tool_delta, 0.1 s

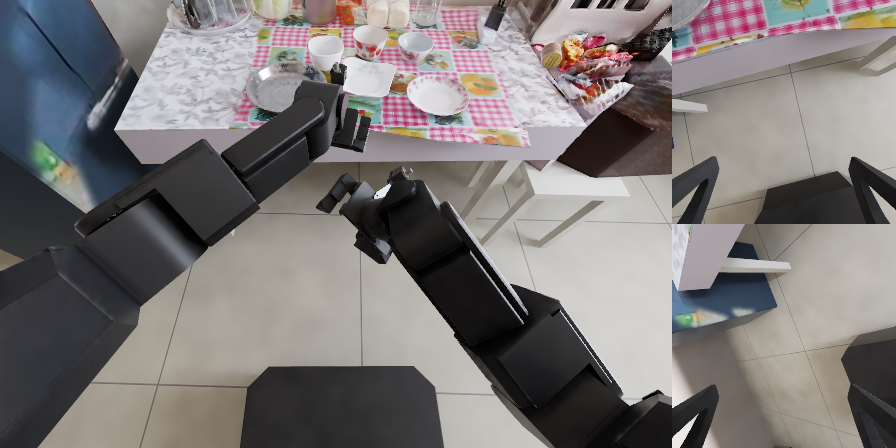R 13 455 262, -55 77 33, 66 64 -38, 99. L -2 455 469, 12 88 46, 97 0 -24, 100. Base. Camera 591, 1 87 50, 100 -1 0

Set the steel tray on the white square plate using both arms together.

L500500500500500500499 B510500500
